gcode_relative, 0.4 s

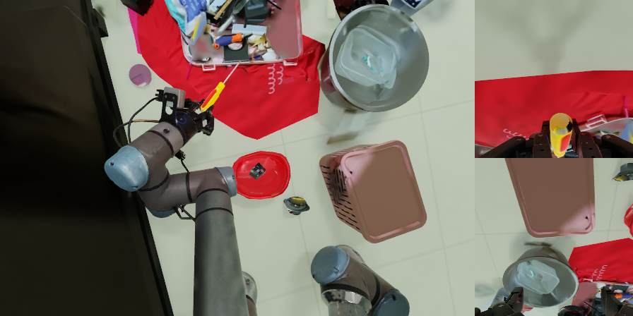R 371 -283 413, 49 -4 -87, 3 100 -3, 87. L 662 176 84, 48 -53 -70, 74 67 0, 26. Camera 521 153 654, -6 -7 -100, -20 -98 8

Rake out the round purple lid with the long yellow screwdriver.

T2 G91 G1 X11.2 Y-55.2 Z-3.8 A0.0 B0.2 C-23.8 S0.3
